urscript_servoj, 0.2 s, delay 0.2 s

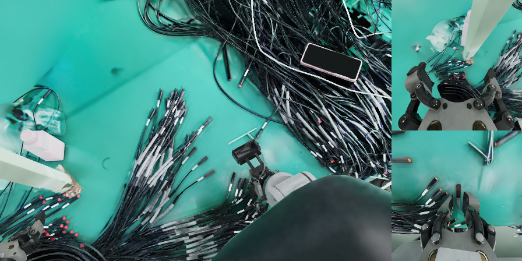R joints -117 -92 80 -127 -99 12 71, 239 -190 15, 35 -2 -94, -8 -100 0, 22. L joints 83 -85 -117 -117 61 -35 -70, 451 348 211, 77 -22 -60, -27 -96 0, 121. Camera 208 35 1018, 23 -15 -96, -56 -83 0
servoj([-2.0398, -1.6110, 1.4042, -2.2112, -1.7254, 0.2039, 1.2422]) # right
rq_move(208) # right
servoj([1.4566, -1.4761, -2.0482, -2.0384, 1.0568, -0.6104, -1.2268]) # left
rq_move(0) # left

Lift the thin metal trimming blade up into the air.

servoj([-2.0399, -1.6105, 1.4097, -2.1939, -1.7201, 0.2017, 1.2255]) # right
rq_move(212) # right
